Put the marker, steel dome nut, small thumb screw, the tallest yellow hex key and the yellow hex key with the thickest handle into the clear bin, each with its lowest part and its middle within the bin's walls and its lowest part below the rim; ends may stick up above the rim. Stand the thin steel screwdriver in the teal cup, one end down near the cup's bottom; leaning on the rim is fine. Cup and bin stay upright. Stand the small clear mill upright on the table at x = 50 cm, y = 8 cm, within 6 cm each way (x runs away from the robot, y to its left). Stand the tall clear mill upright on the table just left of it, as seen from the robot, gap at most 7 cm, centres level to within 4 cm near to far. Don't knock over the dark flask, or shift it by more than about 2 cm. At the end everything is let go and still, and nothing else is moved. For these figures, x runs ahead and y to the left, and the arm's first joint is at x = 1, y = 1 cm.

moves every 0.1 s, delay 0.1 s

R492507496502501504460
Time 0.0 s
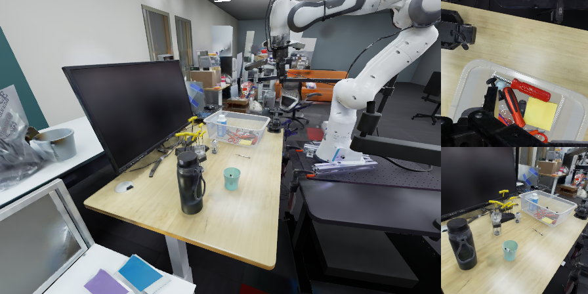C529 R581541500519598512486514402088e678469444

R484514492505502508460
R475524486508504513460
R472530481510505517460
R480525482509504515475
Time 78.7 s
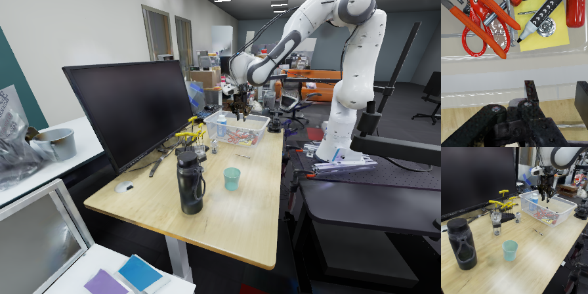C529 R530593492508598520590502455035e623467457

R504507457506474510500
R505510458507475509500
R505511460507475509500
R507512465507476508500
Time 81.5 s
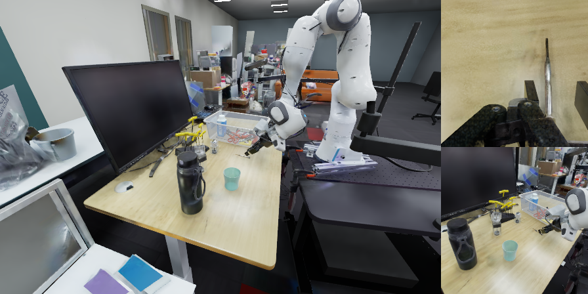C529 R536631464437571531544500590035e605475456

R498510502
R499511502
R500511503
R500510503
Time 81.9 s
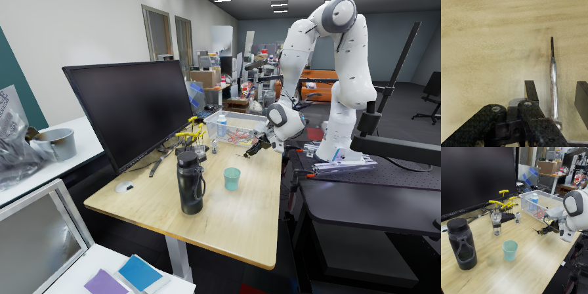C529 R535634464437571530544501590035e602477456

R501507503
R502504503
R503502503
R504500503
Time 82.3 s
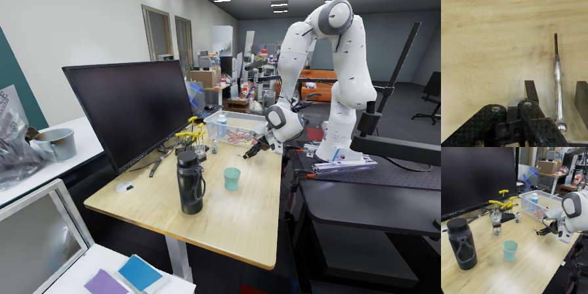C529 R534635464437571530544501590035e600478457

R504500503
R504500502
R504500501
R504500501
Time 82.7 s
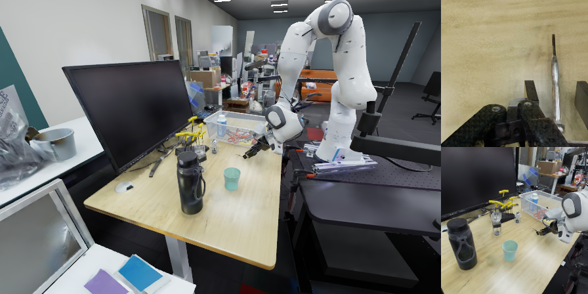C529 R534635465437571531544501590035e600478456

R504502501
R504503501
R504504501
R504504501
R503503501501500500466
R503502501501500500466
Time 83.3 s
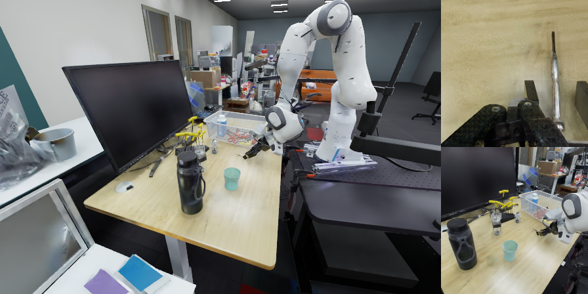C529 R535636465437571531544500590033e599479457

R502501500501500500467
R504499500500499500483
R504499500500499500492
R504499500500500500492
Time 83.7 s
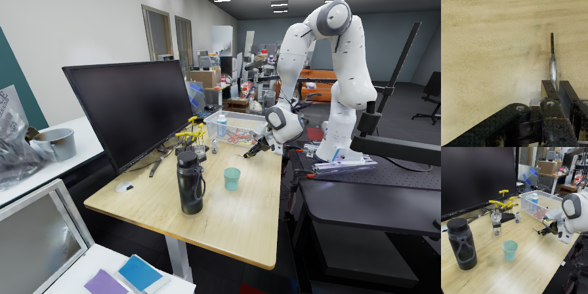C529 R534636465436571531544501590008e599479457

R505499501500500500492
R505499501
R505499501
R505499501
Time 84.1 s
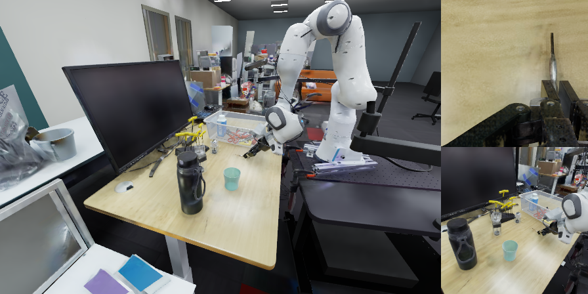C529 R534636465436571530544501590008e600478456

R505499501
R505484501
R505468501
R501454486497504498492
R496441473494507496492
R492441462492509495492
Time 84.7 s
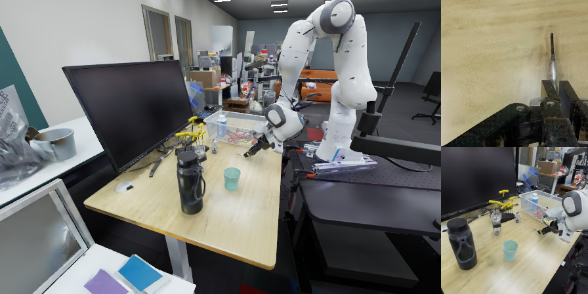C529 R535631463440574530548503588008e605475455

R488447454491509496492
R486457452491509496492
R490471464493506497492
R489477464492506496492
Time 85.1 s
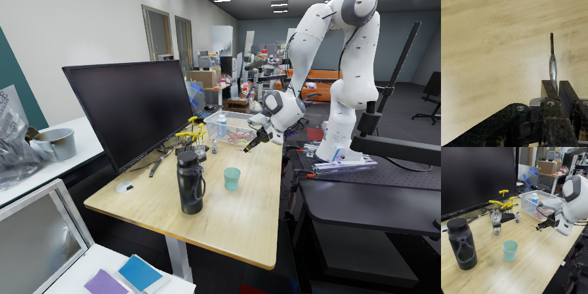C529 R532619450446579529557508582008e615470451

R488478463491507495492
R485475458490508494492
R486476465492505497492
R485473464491505497492
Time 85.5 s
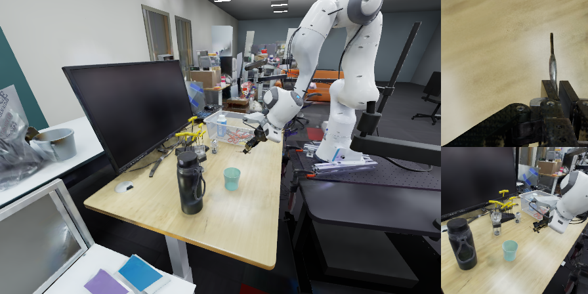C529 R529615440454585527565511575008e617469449

R486471462489507496492
R485470461489507495492
R483466458487507495492
R483465456485507494492
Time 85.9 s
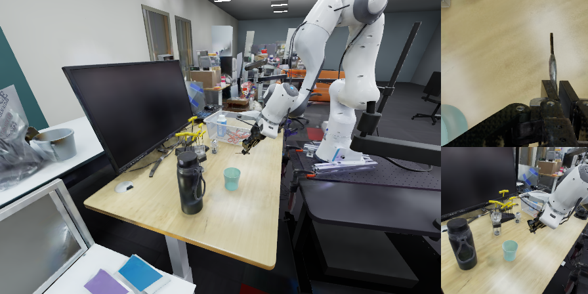C529 R527611430463590522573514566008e619468447

R485469464487505496492
R484467465485505496492
R484467465483507494492
R483465464480507492492
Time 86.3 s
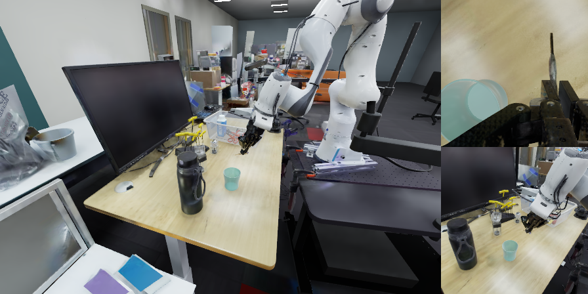C529 R524605419472596510580518557008e622467446

R481463464480507491492
R482466466480506490492
R482469468480506489492
R481474471479505488492
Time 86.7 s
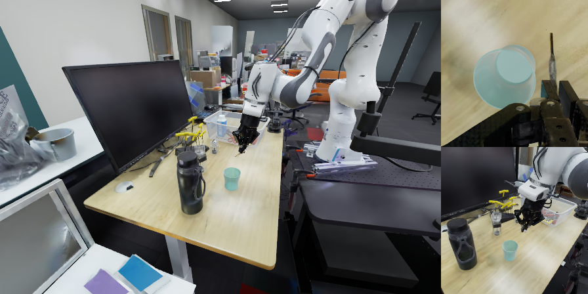C529 R521598410485598492588517545008e622467445

R480479473479505487492
R477488477478504486492
R475495480478504485492
R472502482477503485492
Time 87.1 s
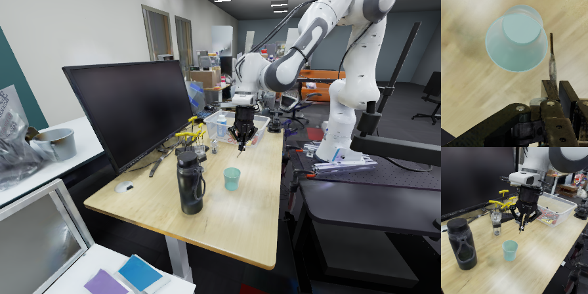C529 R520593405499597475593510536008e618469446

R471505484477503484492
R471512485478502486492
R471517486479502488492
R475526487484501493492
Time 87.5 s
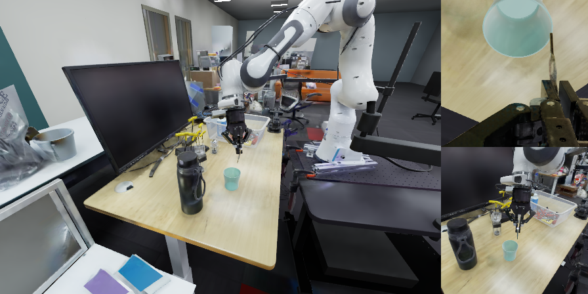C529 R517598403515590458595499531008e607474450

R478530489489500497492
R482521489492499500492
R483517490494500503492
R482514491495500504492
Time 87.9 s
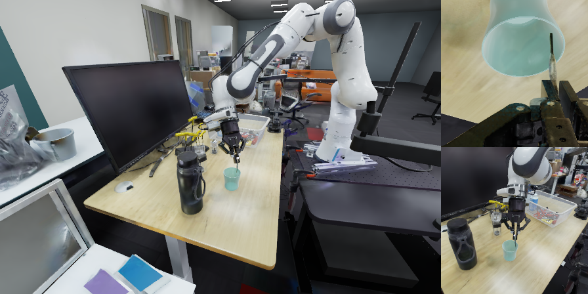C529 R516608402521586453595495531008e597480452

R482513492495500505492
R483511492495500505492
R483510491495500505492
R483508491495500505492
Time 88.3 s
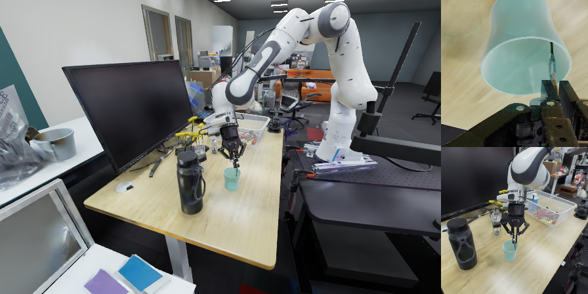C529 R516614403521586453595495532008e594483453

R482506491496501505492
R482505491496501505492
R482504491496501505492
R483504491495500505492
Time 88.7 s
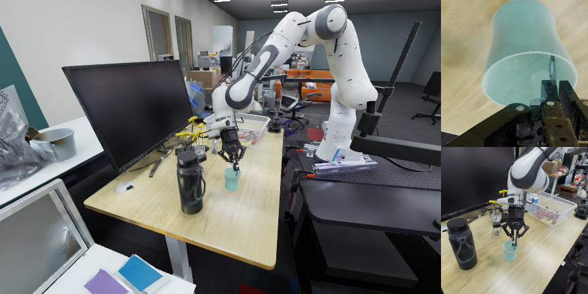C529 R516617402520586453595495531008e592484453

R483503492495500505492
R482500492495500505492
R482498492496501505492
R482496492496501505514
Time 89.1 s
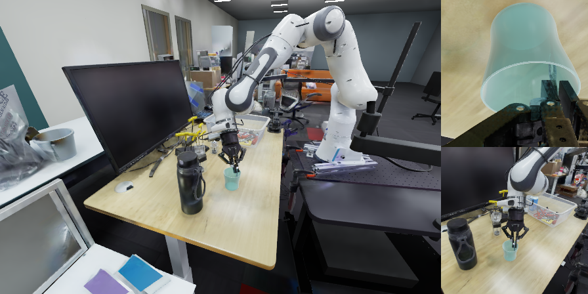C529 R516619402520586453595495532008e591485453

R483495492496501505514
R483495492496501504514
R483495492496501504505
R484495492496501504500
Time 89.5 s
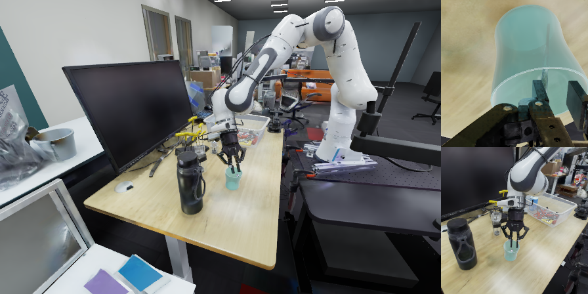C529 R516619402520586453595495532022e591485453

R484495492496501504500
R484495492496501504500
R484495492496501504500
R484495492496501504500
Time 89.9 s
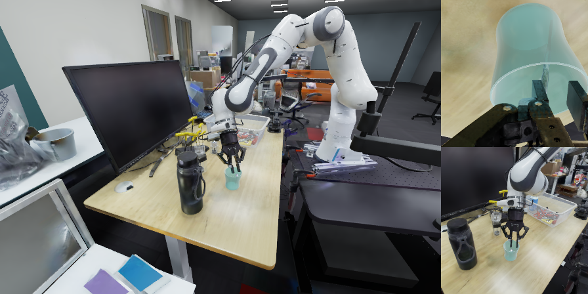C529 R515619402520586452595496531022e591485453

R486497494496500504500
R491499496497500503500
R495500498
R498501499
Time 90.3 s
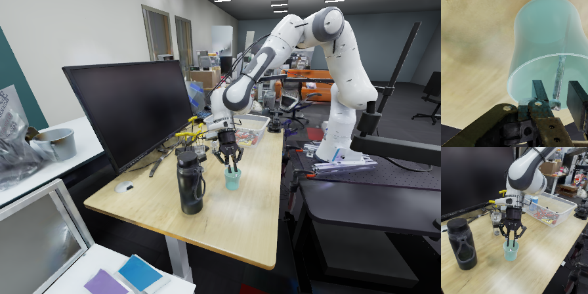C529 R512618401517585450595499531022e591486453

hold
hold
hold
hold
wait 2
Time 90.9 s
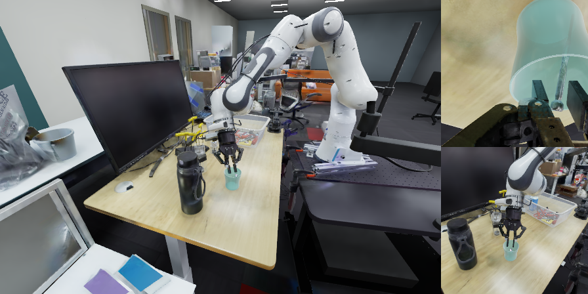C529 R512618400516585449595500531022e590486453

hold
R500485503
R499470505
R495451510501500499500
R493434515503501499500
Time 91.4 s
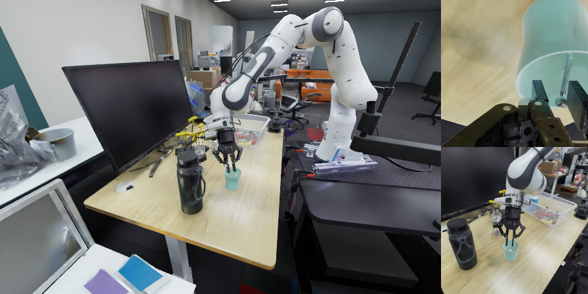C529 R510614400516584448595502531022e592485453

R484428526507502499500
R476429535511504499500
R473444539514504499540
R471460539516505499540
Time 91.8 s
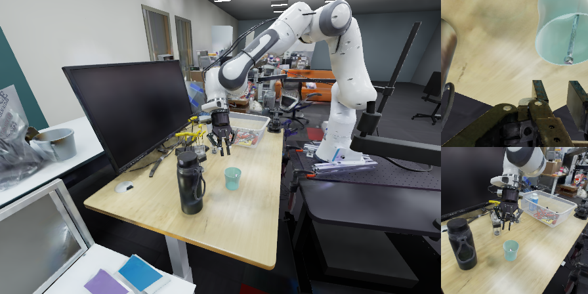C529 R502594407513587452596502529023e597481454

R471473537516505498540
R480485528513504498536
R477490527515505499523
R473494530518506500511
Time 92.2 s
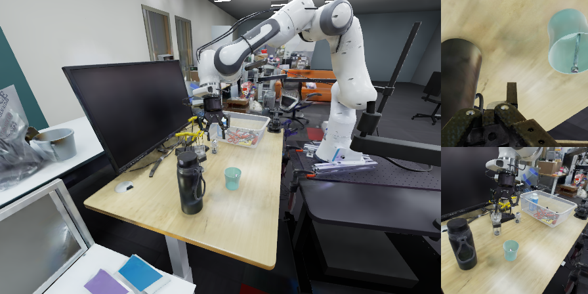C529 R493586415509592461597501525072e597480454

R472495530519506500500
R468495531521507501500
R466495533522508502500
R470496529520507502500
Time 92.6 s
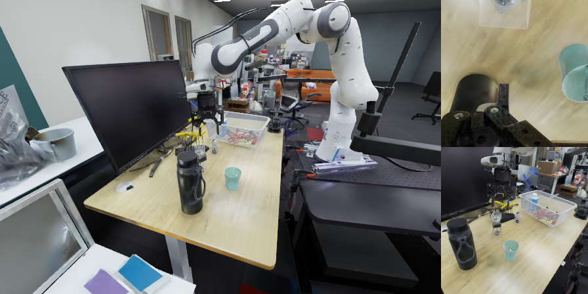C529 R484585424505597477598500520072e594482452

R472500527518507502500
R476503526516507501500
R479504525515506501500
R482504522514506501500
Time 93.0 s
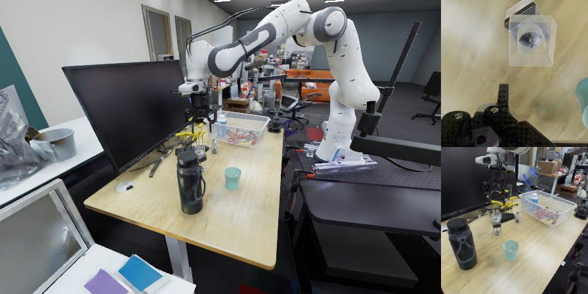C529 R477586429501599490599501515072e591486450

R488505517511505501500
R492506513509504500500
R495506511507503500500
R496507510506503500500
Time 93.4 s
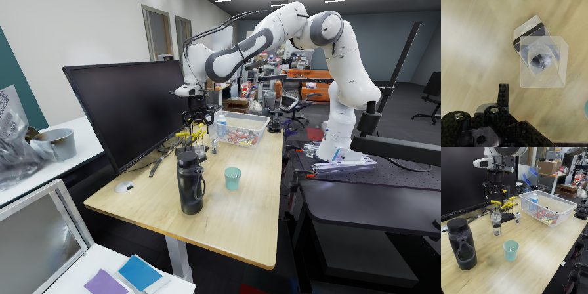C529 R475589431501600495599500514072e588488449

R496507510506503501500
R496507510506503501500
R496505509506502501500
R497502509506502501500
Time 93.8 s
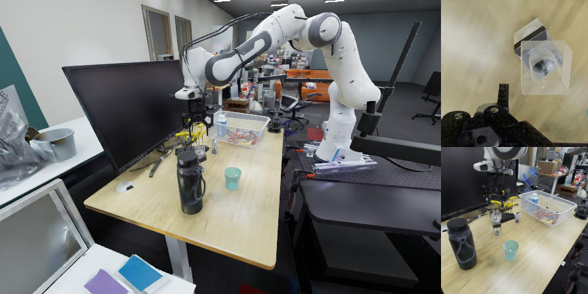C529 R474591432501600495599500513072e587489449

R497500509506502501500
R498498509506502501500
R498497509506503501500
R498497509505503501500
R498497509505503501500
R498497509505502501500
R498497509505502501500
R498497509505502500500
R501510504505501500500
R503523500505499500500
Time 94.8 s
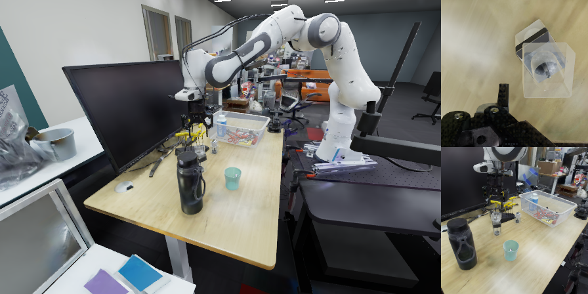C529 R474592432500600495599500513072e587490449

R503534500505499501500
R503541502506499501500
R503540505506500501500
R503535507505500500500
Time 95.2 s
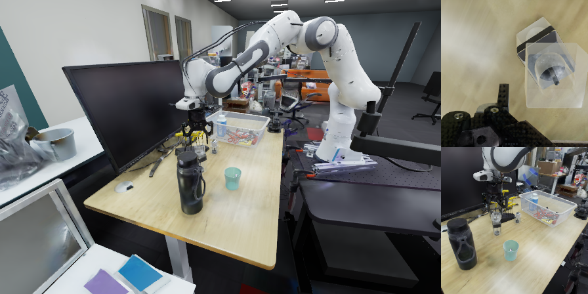C529 R474604429500600496599500515072e584493449

R502521508505501500500
R502509509505501501500
R501499509505501501500
R501495509505501501500
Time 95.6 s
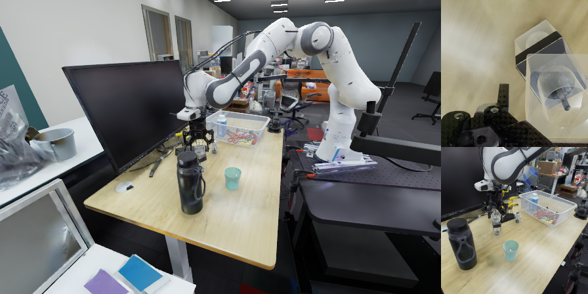C529 R474610429501600495599500516072e582496449

R502494509505501501460
R502494509505501501460
R502494509505501501460
R502494509505501501460
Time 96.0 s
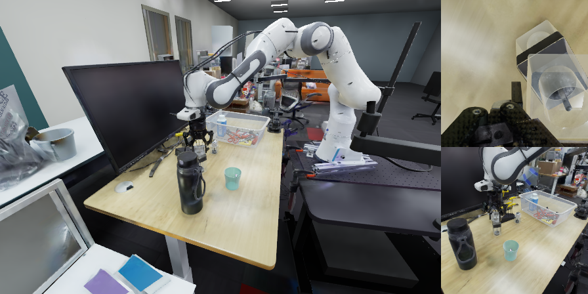C529 R474610429501600495599500516047e582496449

R502495509505501501460
R503495508505502501460
R503495506504501500460
R503495505503501500490
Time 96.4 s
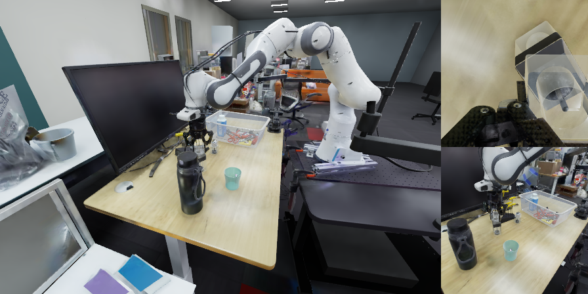C529 R474610430500600498599500515047e582496449

R503495505
R503495506
R503495506
R504481505
R505468505
R519452505
R534441504
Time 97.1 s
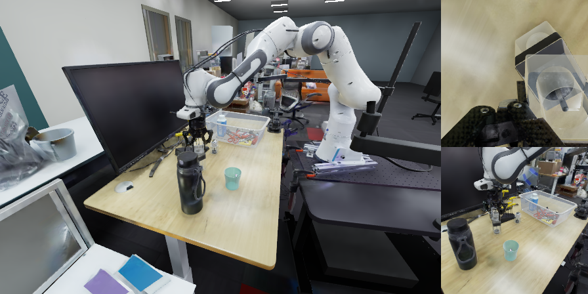C529 R474606430499600498599501516047e584493448

R548447504
R558456503
R563467502
R566481502
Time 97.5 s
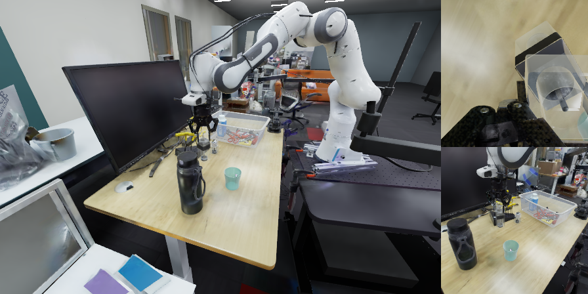C529 R484593431499600501599501516047e594483448

R565490502
R563497502499503500490
R560505502499503500490
R557512502498503501490
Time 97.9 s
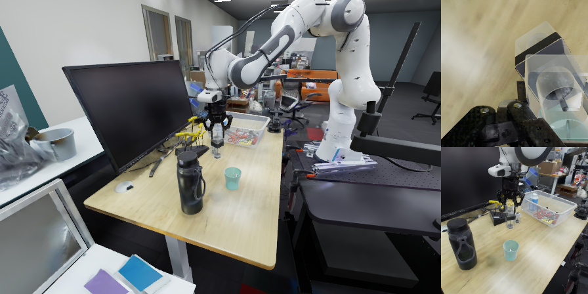C529 R500592431501600502599499516047e605475448

R554515501498503501490
R547519501498502501490
R539518501
R530515501
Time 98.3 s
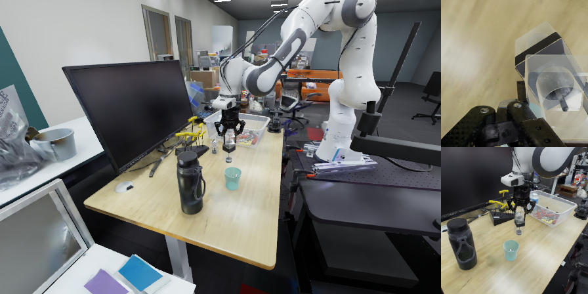C529 R512600432501600501599499516047e611472448

R521508501498503501490
R514506500499503501490
R510504500499503501490
R508504499
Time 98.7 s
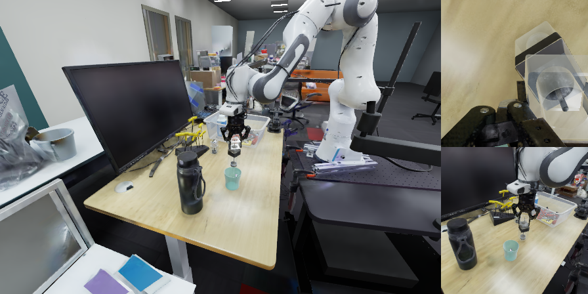C529 R517605432501600501599499516047e611471448

R506503499
R504504499
R503505499
R502506499
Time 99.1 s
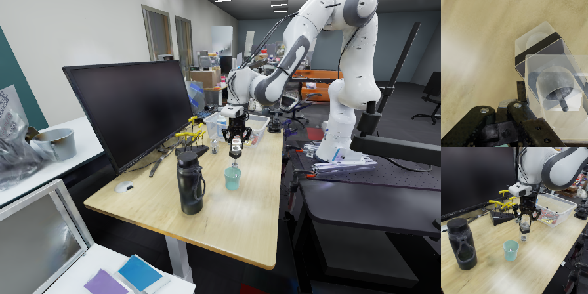C529 R518607432500600501599500516047e611471448

R501508499
R500507499
R500505499
R500503500
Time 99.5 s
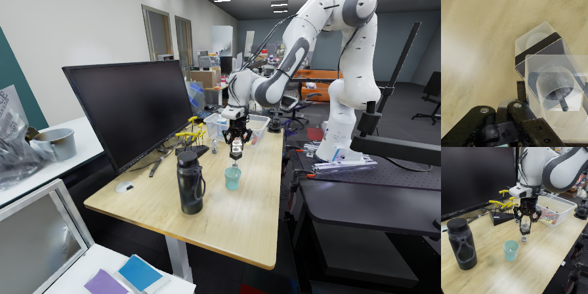C529 R518609432500600501599500515047e611472448

hold
hold
R499500500499501500532
R499500500499501500532
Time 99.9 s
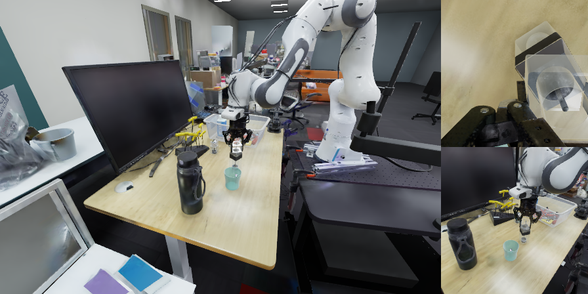C529 R518609432500600500599500515047e610472448

R500500500499501500532
R500500499500501500523
R500500499500501500511
hold
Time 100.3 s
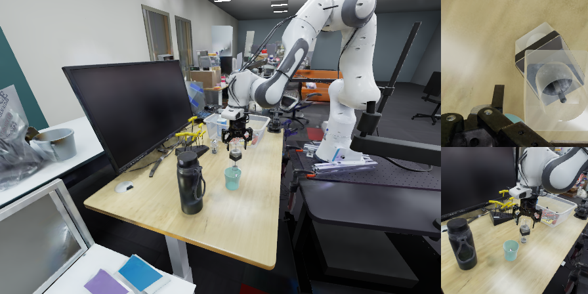C529 R518609432500600500599500515078e610472448

hold
hold
hold
hold
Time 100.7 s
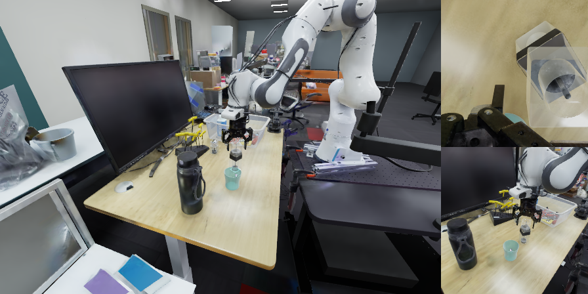C529 R518609432500600500599500514078e610472448

hold
hold
hold
hold
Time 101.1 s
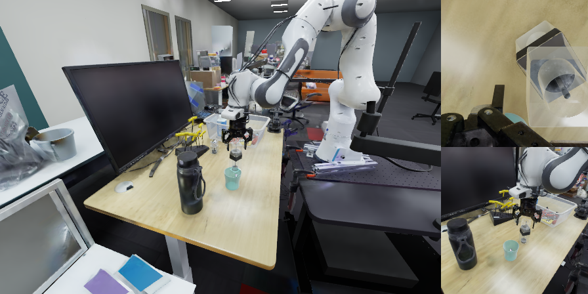C529 R518609432500600500599500514078e611472448

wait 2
R500485500
R500471500
R500455502500504500500
R501443505500508499500
R502448509499516499500
R502458510498521499500
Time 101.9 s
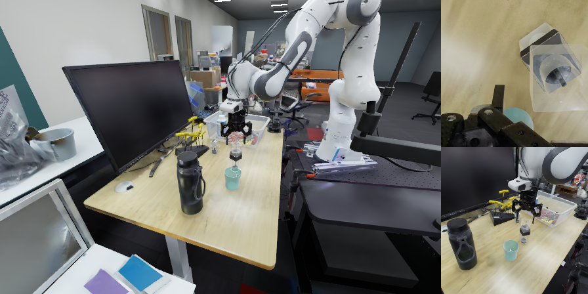C529 R517598433499600502600501507078e615470448

R502472511498525498500
R501482512498526498500
R499488512498527498500
R497490511497527498500
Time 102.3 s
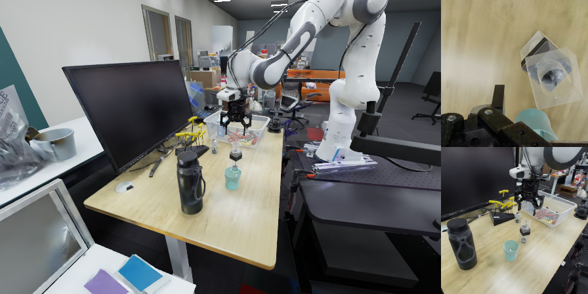C529 R516592438499600502598501482078e620468449

R496491511497527498500
R494492510497527498500
R493494510497527498500
R492497509497527498500
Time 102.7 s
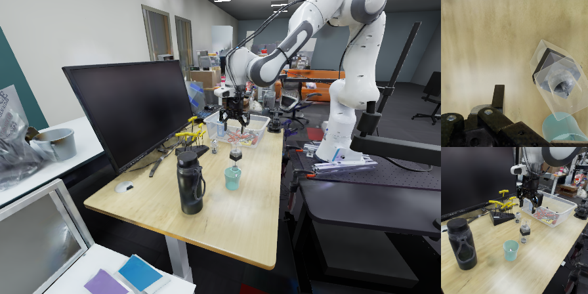C529 R515590443500600502589502455078e619468450

R490500509497527498500
R488502509497527498500
R487504510497527498500
R486505510497527498500
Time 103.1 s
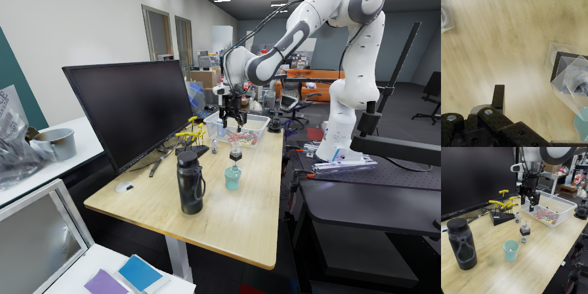C529 R512590447499600502573502432078e618469451

R485505511497527498484
R484505512497527498484
R483505514497527498485
R483505514497527498500
